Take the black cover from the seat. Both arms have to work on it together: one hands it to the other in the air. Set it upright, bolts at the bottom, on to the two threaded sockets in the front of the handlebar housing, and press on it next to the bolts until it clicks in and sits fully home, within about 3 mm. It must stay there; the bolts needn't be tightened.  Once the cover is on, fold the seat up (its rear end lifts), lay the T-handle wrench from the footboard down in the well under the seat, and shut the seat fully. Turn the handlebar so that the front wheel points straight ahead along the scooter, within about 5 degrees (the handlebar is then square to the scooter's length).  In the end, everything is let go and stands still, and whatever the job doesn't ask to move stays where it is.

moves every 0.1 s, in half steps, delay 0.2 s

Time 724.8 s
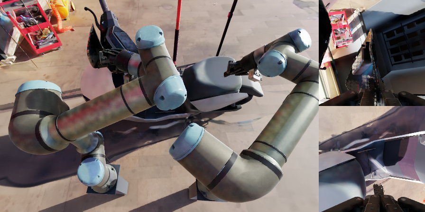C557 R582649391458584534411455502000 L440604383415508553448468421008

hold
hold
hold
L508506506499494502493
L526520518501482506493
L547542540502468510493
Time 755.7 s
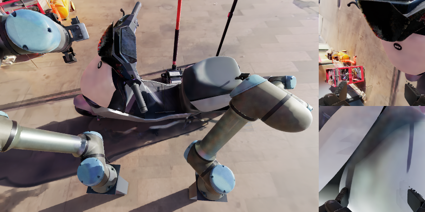C557 R635718436450566557443426535088 L416591380470559575523580445088

hold
R498500499
R496498502
R496498502
R495498503
R493496502
R492494504500500497500
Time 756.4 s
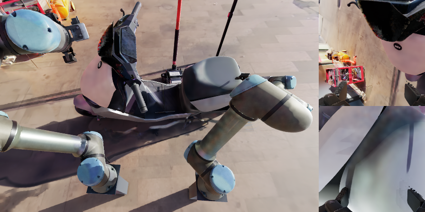C557 R635718436450565557443426535088 L416591380470559575523580445088

R490492502
R490492502
R490492502
R492494504
R492496504
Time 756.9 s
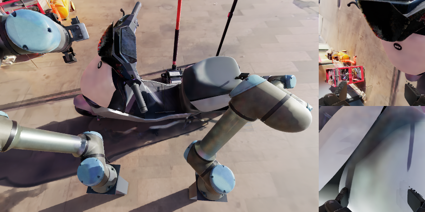C557 R635718436451566556442427536088 L416591380470559575523580445088

R492496504
R492496504
R492496504
R492496504
R492496504
R492494504
R490494502
R489492504501500498500
R488490503
R486486502502500497500
R484482500502500497500
R482478501502500494500
R482476501502500494500
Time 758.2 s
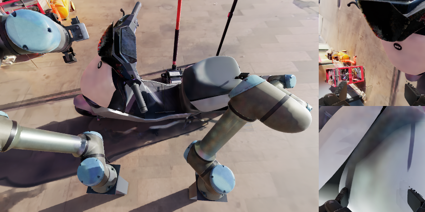C557 R635717436453567557441428536088 L416591380470559575523580445088

R477472500501500493500
R476470498502502491500
R474466497502502491500
R471464498503500490500
R470462496502500491500
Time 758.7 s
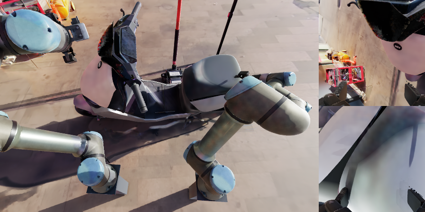C557 R632711435459570558437432537088 L416591380470559575523580445088

R470462496503500490500
R467462497502502491500
R467464497503500490500
R467464497503500490500
R467466497503500490500
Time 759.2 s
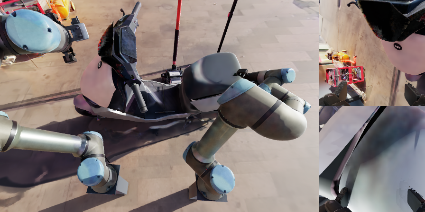C557 R628704433466573559432438538088 L416591380470559575523580445088

R464466497502502491500
R464466497502502491500
R461464497503500490500
R460464496502500488500
R455462495502500488500
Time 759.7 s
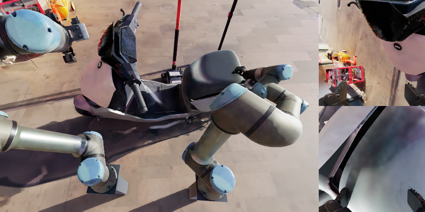C557 R625697431474575561428443539088 L416591380470559575523580445088

R454460494503500487500
R451460494503500487500
R449460493503500487500
R449460493503502487500
R448462494503502487500
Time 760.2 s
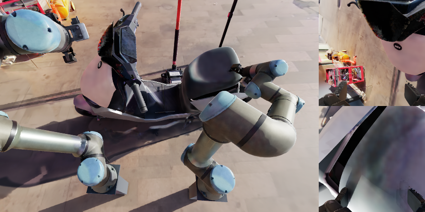C557 R618689429484577562422451540088 L416591380470559575523580445088

R448464494501502486500
R447466493503500487500
R447466493503500487500
R447468493503500487500
R445470495500500487500
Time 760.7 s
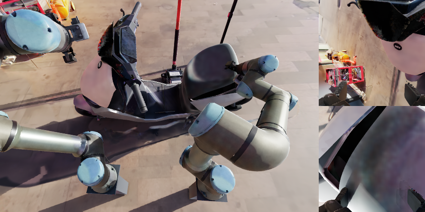C557 R610680426495578563418461542088 L416591380470559575523580445088

R444470493503500487500
R444472493503500487500
R441472494503500487500
R458484498499500492500
R470492499
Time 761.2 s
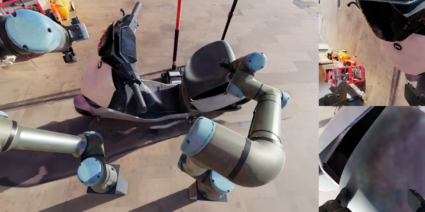C557 R599673424507577563415471544088 L416591380470559575523580445088

R483500502500498500500
R483498502
R483498502
R483498502502498501500
R482498501
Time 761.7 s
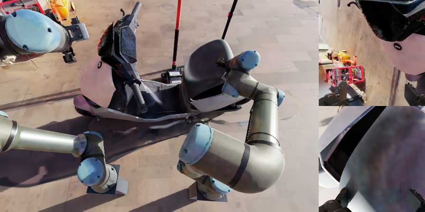C557 R597671423509577563415474545088 L416591380470559575523580445088

R482498501501498498500
R483500502
R488502503
R489502504
R489502504
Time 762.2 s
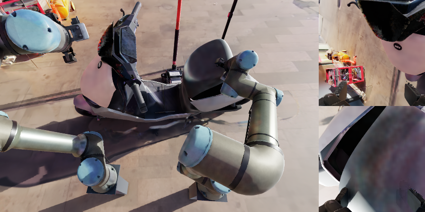C557 R596670423511577563414475545088 L416591380470559575523580445088

R488502503
R500500500500500500500
hold
R501500498
R500500497
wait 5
R506484479500500500477
R510468462500500500477
R520470459501498506460
R522486472498496512473
R526498480499496514479
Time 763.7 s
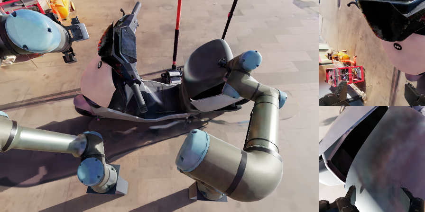C557 R597667419510577563414474545067 L416591380470559575523580445088

R520494485498498512495
R523496488501498511477
R526500490500496513477
R530504488500496516478
R530504488499496517495
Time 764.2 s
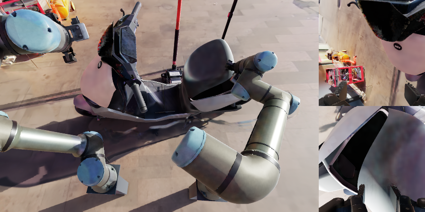C557 R602666414501578563416466543034 L416591380470559575523580445088

R522502492500498513500
R519506495499498507484
R518514497499498504484
R525520497501498506485
R525522497499498507500
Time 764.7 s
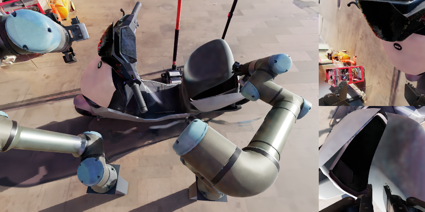C557 R607668412492578563419458541012 L416591380470559575523580445088

R525524497499498507500
R524524496498498506500
R525518497501498506496
R515524504
R510528510501500506496
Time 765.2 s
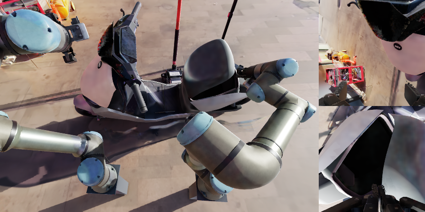C557 R613673411487577562420455540004 L416591380470559575523580445088

R503530515
R503530515499498504500
R503530515499498504500
R502530517499498504500
R503524515499500504500
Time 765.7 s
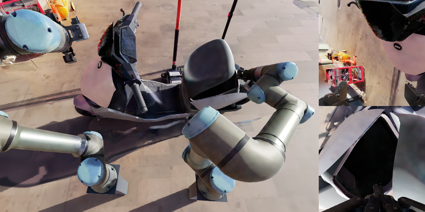C557 R615679413484577562422452539000 L416591380470559575523580445088

R493518518
R484512520
R477506525
R454482509501500498500
R434456493501500496500
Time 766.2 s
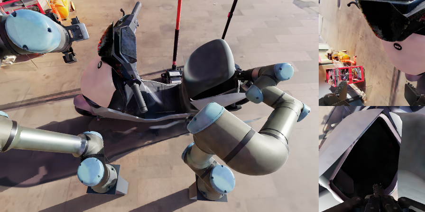C557 R613683418482577561423450539000 L416591380470559575523580445088

R434452486
R455470492
R470484496501500498500
R468484495
R468482495500500497500
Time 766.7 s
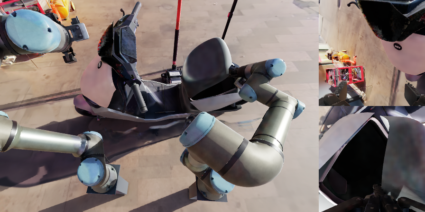C557 R602676416484577562422452539000 L416591380470559575523580445088

R468482495
R475486496
R474486497501500498500
R473486496
R467484497501500496500
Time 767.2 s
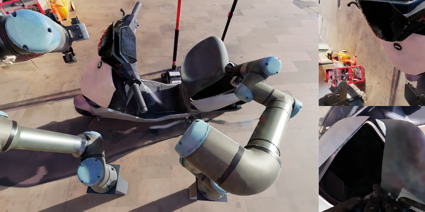C557 R597673415485577562421453540000 L416591380470559575523580445088

R468484495
R467486497
R468486495
R473488496
R473490496501500498500
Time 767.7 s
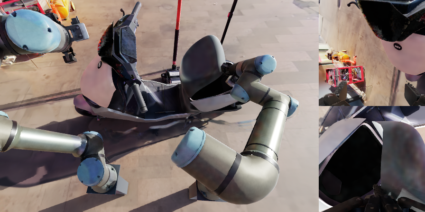C557 R590670414487577562420454540000 L416591380470559575523580445088

R470490496
R467490497
R467488497500500497500
R467488497
R465488495
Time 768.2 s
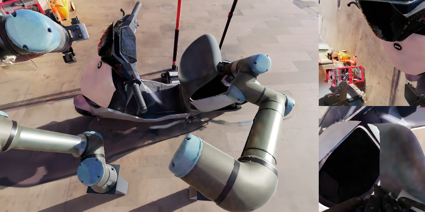C557 R584668413487577562420455540000 L416591380470559575523580445088

R474488497
R473490496501500498500
R471492498
R464490497500502497500
R466492498
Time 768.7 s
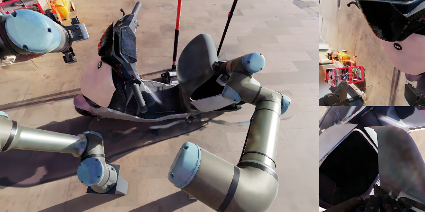C557 R577666412489577562419456540000 L416591380470559575523580445088

R467490497500500497500
R468488498
R471490498
R471492498501500498500
R471492498
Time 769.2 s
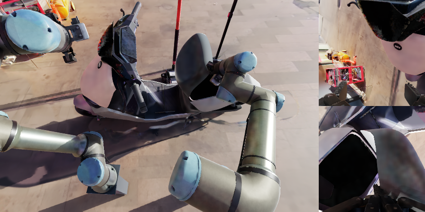C557 R571664411490578562419457540000 L416591380470559575523580445088

R466492498502500497500
R466494498
R464494497
R467496497500502497500
R471496498
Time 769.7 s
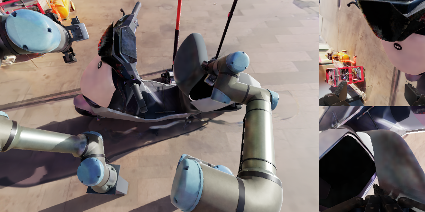C557 R564663411491577563418458540000 L416591380470559575523580445088

R471496498
R470496499
R466496498
R467496499501500498500
R467496499
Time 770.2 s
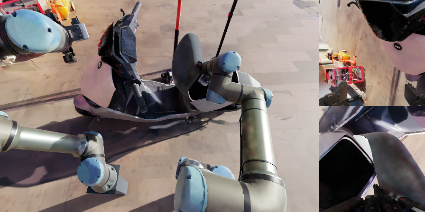C557 R557663410493578562418459541000 L416591380470559575523580445088

R466496498501500496500
R472496500
R489492491501500498514
R505486484500500500510
R512482476500500500509
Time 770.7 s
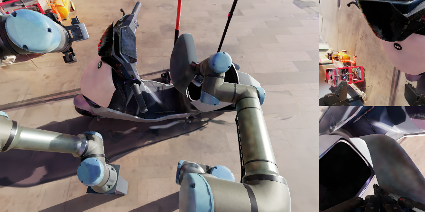C557 R551662409494578563418461541000 L416591380470559575523580445088

R512464463500500500511
R516442448502500501515
R512424438500500500515
R509422438500500500505
R503450464
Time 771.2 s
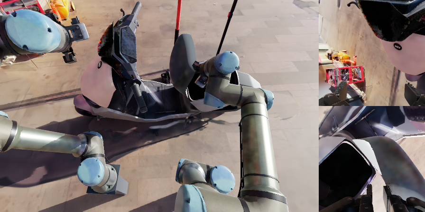C557 R553655401494578563418461541023 L416591380470559575523580445088

R504478485
hold
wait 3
R483512502500496500500
R440548501494484501500
R378602492487466500500
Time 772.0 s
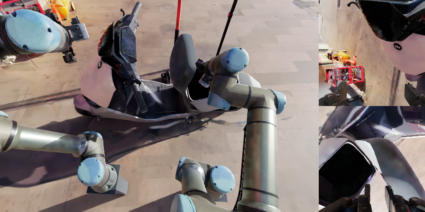C557 R554647395494578563418461541025 L416591380470559575523580445088

R325648473480450499500
R290678439477440497500
R277690404475436496500
R357624426485458496500
R375616410485460496500
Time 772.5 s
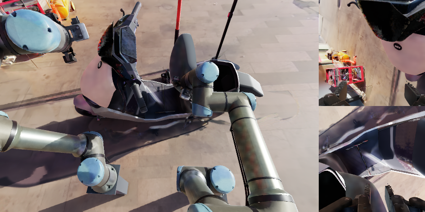C557 R521674388476585548408465517025 L416591380470559575523580445088

R384616395487460494500
R367636365483452492500
R421586406491470495500
R467538455497486498500
R493510489
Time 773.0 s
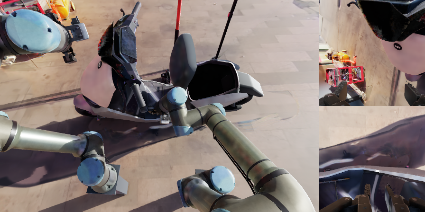C557 R491703365467590527406469489025 L416591380470559575523580445088

hold
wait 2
R499504507
R497508526501502498500
R496514556504502498500
R495522586510502498500
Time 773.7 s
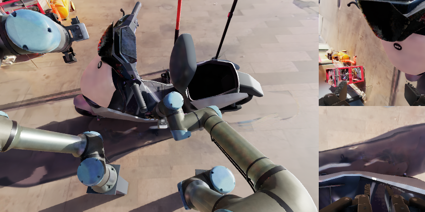C557 R488706362467591525406470485025 L416591380470559575523580445088

R495534612514502496500
R496548633516502493500
R499562648516504493500
R505580657519504492500
R509596661521504493500
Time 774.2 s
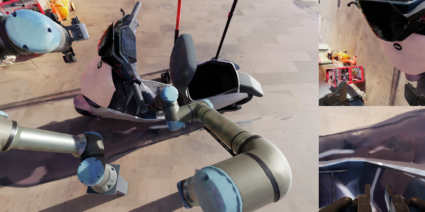C557 R487714384470589534405474485025 L416591380470559575523580445088

R517614662520504491500
R523628654522506489500
R530644642522506489500
R537654624522506489500
R543660606519506489500
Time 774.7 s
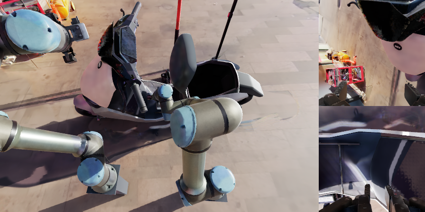C557 R490738420478584549403483485025 L416591380470559575523580445088

R547660586519508489500
R550656566519508489500
R551648546517506491500
R549634529515506491500
R544616515512506492500
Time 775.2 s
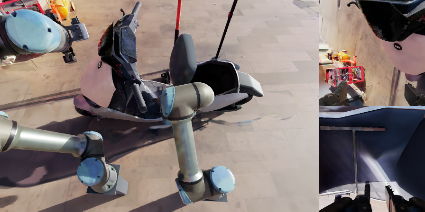C557 R500773441488577562401494488025 L416591380470559575523580445088

R536596506511506493500
R528572500507504495500
R517544498
R508518499
R503504500
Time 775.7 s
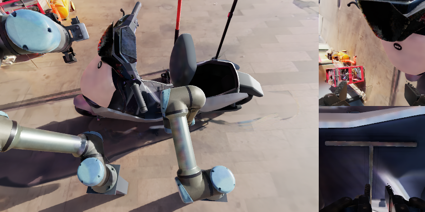C557 R508796444494572569400500492025 L416591380470559575523580445088

hold
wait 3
R500516523
R500550574
R500578618
R501572608
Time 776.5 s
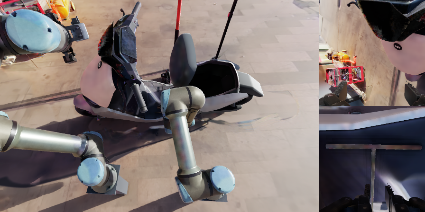C557 R509800448494572569400500492025 L416591380470559575523580445088

R501538557
R500510516
hold
hold
hold
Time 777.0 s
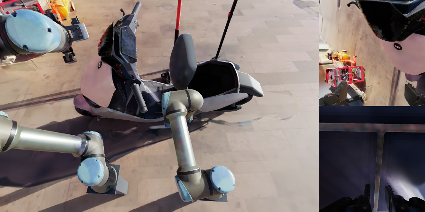C557 R509809462494572569400500492025 L416591380470559575523580445088

R500502500
R499504502
R499504502
R499506502
R500506500
R500508500
R500506500
R499506502
R499504502
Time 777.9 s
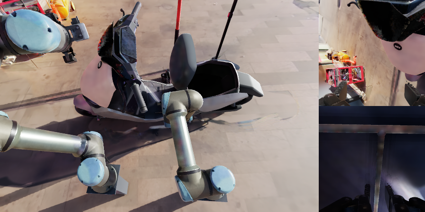C557 R509811462494572569400500492025 L416591380470559575523580445088

R499506502
R500506500
R500506500
R500506500
R499506502
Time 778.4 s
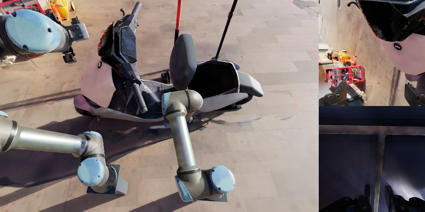C557 R509812462494572569400500492025 L416591380470559575523580445088

R499506502
R499504502
R500506500
R499506502
R500506500
